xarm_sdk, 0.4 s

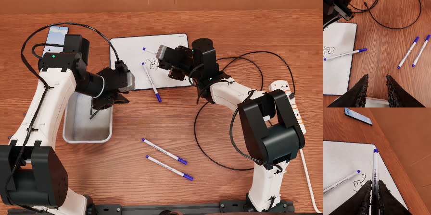R 485 10 117, 59 70 -40, 78 -36 51, 8. L 319 121 178, 3 -64 -77, -100 -7 1, 23. Camera 7 24 905, 35 -1 -93, -3 -100 0
right.set_servo_cartesian([484.8, 9.8, 117.3, 127.7, -49.4, 109.4])
right.set_gripper_position(73)
left.set_servo_cartesian([319.4, 120.7, 177.9, 178.9, -39.7, -85.3])
left.set_gripper_position(213)

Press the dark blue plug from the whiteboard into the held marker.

right.set_servo_cartesian([543.8, 15.9, 87.2, 160.9, -57.9, 75.6])
right.set_gripper_position(17)
left.set_servo_cartesian([319.3, 120.4, 178.2, 178.9, -39.9, -85.3])
left.set_gripper_position(220)
